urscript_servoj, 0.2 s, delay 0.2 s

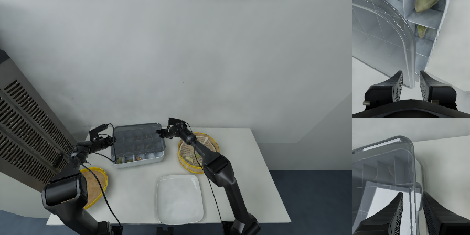R joints 34 135 -120 7 45 29, 497 55 118, 43 40 -81, 11 -91 -39, 28. L joints 22 99 -61 -59 32 45, 439 354 136, 68 -21 -71, -17 89 -42, 28. Camera -82 17 897, 68 -4 -73, -3 -100 3
servoj([0.5860, 2.3504, -2.1010, 0.1286, 0.7883, 0.5095]) # right
rq_move(184) # right
servoj([0.3816, 1.7352, -1.0684, -1.0328, 0.5514, 0.7901]) # left
rq_move(184) # left

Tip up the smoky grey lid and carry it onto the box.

servoj([0.6079, 2.3422, -2.1239, 0.1509, 0.8186, 0.5036]) # right
rq_move(186) # right
servoj([0.4016, 1.7500, -1.0539, -1.0312, 0.5637, 0.8114]) # left
